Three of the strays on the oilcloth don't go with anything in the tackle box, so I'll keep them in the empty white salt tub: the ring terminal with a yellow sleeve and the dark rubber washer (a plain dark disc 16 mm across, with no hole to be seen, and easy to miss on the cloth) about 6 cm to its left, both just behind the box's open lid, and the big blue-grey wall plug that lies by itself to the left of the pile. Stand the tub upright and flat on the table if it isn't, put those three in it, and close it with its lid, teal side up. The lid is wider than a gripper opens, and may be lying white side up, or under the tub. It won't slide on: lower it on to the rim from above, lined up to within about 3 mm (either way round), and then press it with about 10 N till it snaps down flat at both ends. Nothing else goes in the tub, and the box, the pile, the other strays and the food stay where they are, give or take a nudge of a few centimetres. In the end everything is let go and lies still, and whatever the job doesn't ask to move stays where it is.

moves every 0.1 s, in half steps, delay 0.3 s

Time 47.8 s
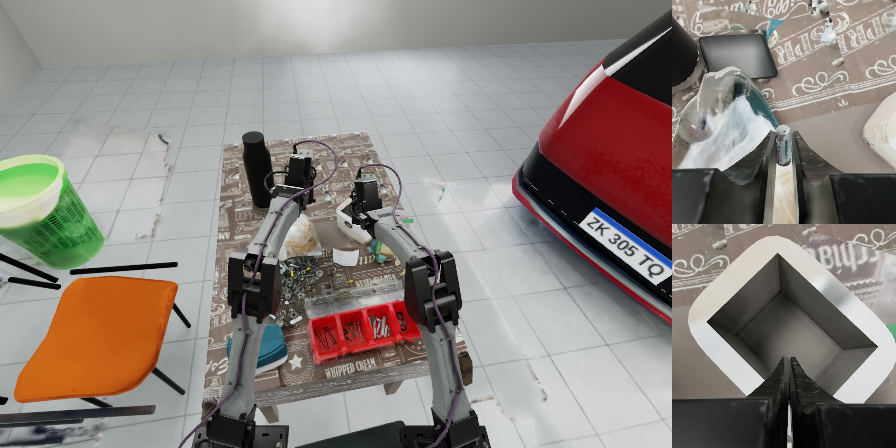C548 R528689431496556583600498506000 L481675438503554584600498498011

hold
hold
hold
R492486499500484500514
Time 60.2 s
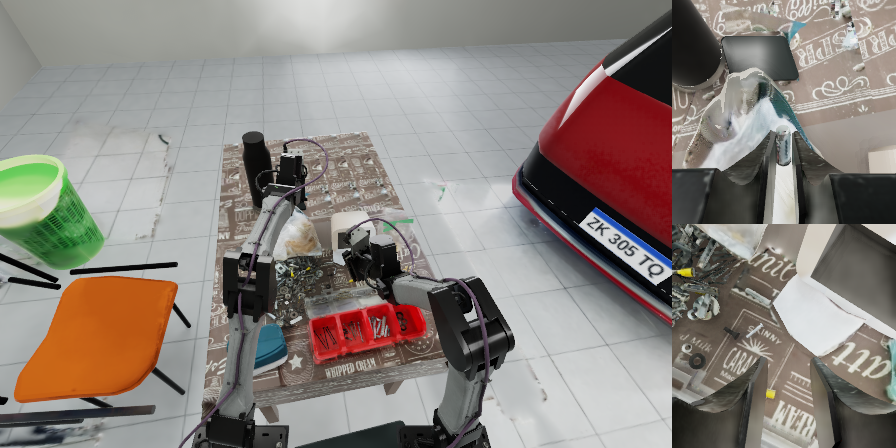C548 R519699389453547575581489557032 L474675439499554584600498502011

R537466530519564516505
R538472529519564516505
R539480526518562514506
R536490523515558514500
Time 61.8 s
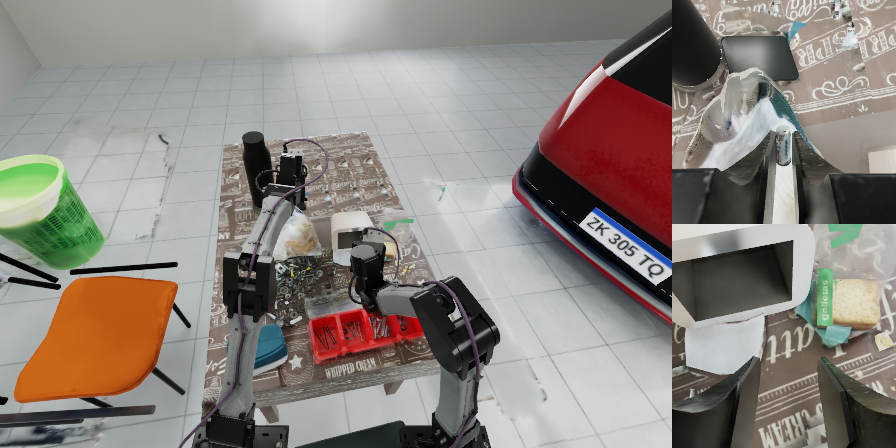C548 R532697394513533594599497487041 L474675439499554584600498502011

R497504510502506499500
R498506504
hold
hold
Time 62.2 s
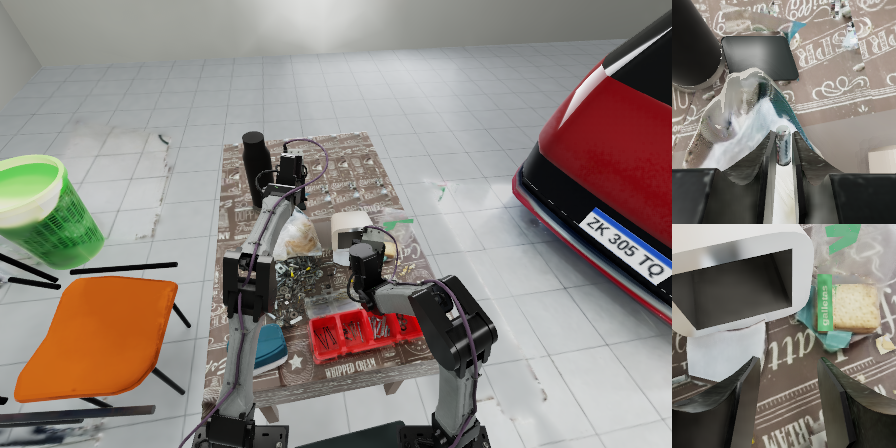C548 R532696396516531594599498484041 L474675439499554584600498502011

hold
hold
hold
hold
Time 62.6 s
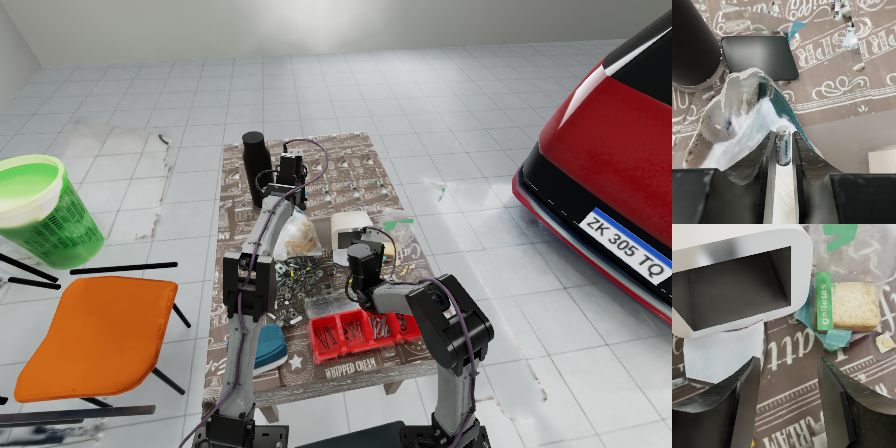C548 R532697396517531593598498482041 L474675439499554584600498502011

R510504520501486502500
R521508542503472500500
R525510561504458502500
R533510573506450501500
R513504569507448500500
R493496565510448500500
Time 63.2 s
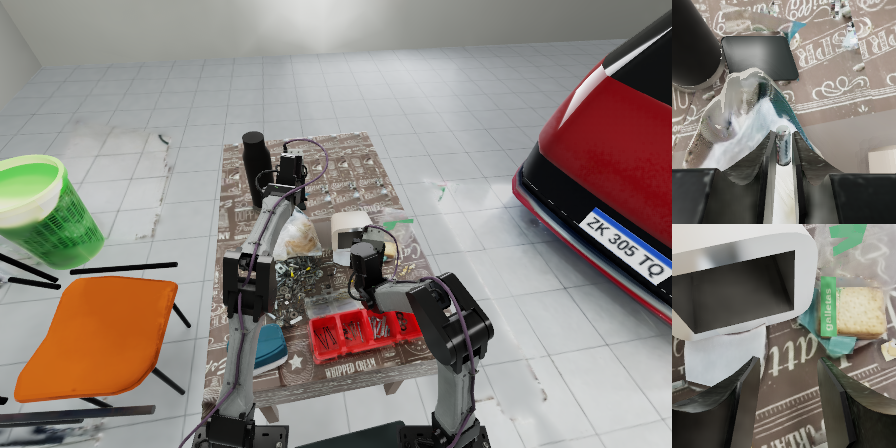C548 R535699400511532594599499488041 L474675439499554584600498502011

R477496556510458500500
R469502550509468499500
R473504544509478499500
R482504543506484498500
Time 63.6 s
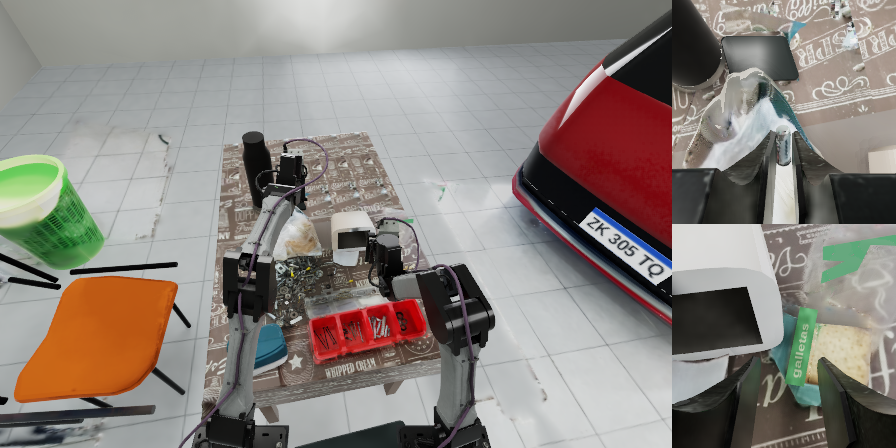C548 R542702411496532595600501504041 L474675439499554584600498502011

R487500539506488498500
R488496538506488498500
R493500527503490498500
R499506518500492497500
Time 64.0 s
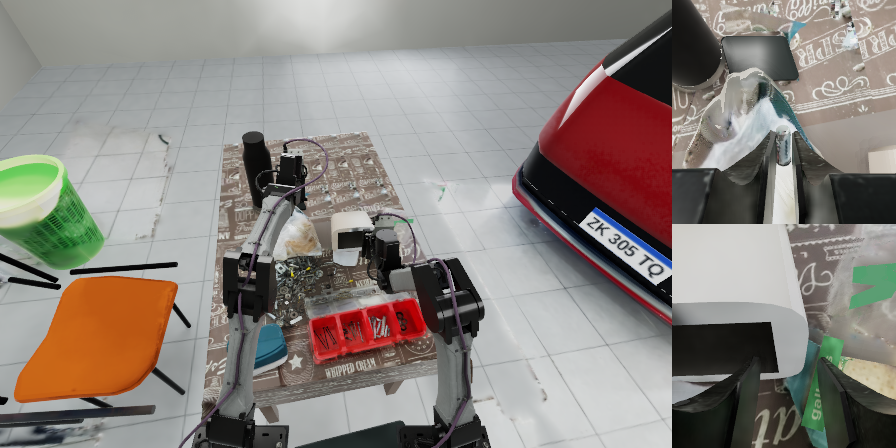C548 R537705417490530595599501510041 L474675439499554584600498502011

R501508509499492496500
R504508502499492496500
R504506499499492496460
R504506499499492496460
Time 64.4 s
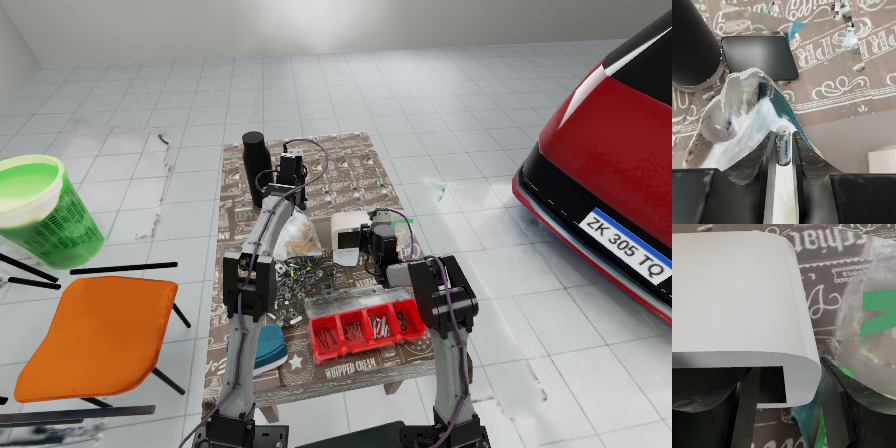C548 R536704421489528595599502511041 L474675439499554584600498502011

R502506499498492497478
R500504500499494498483
R500504500499494498483
R500504500499496498483
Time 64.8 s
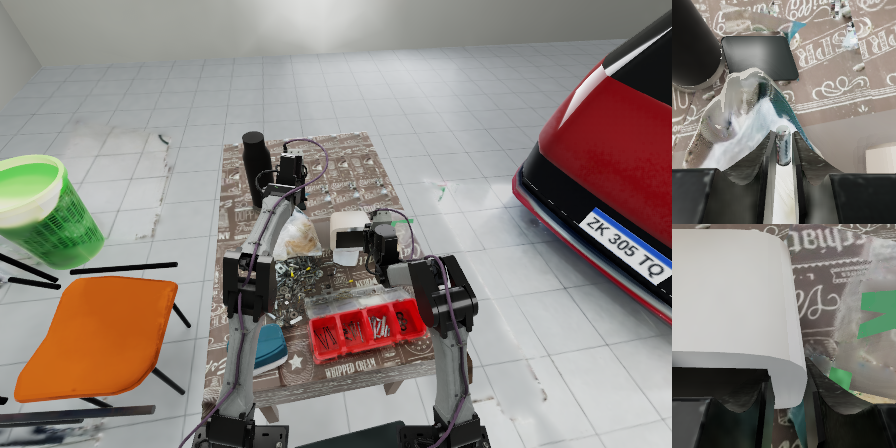C548 R536704421488528595599501512018 L474675439499554584600498502011

hold
hold
R499492498
R496478498
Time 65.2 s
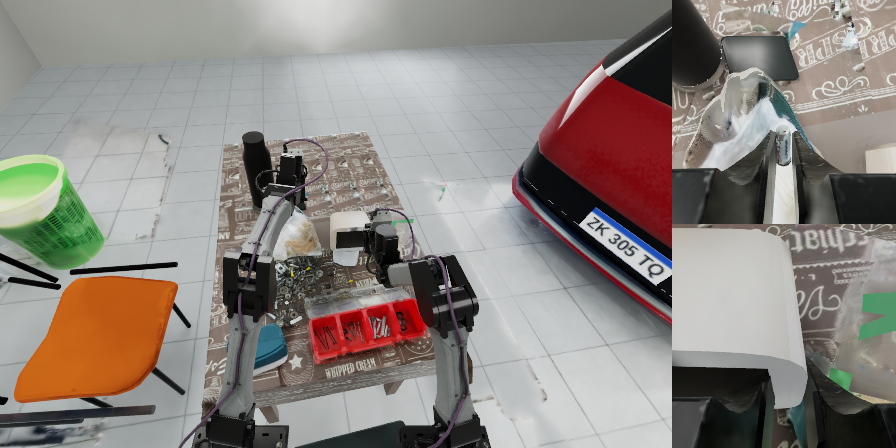C548 R536704421487529595599501514018 L474675439499554584600498502011

R492468499
R487456499
R482454499
R480452497
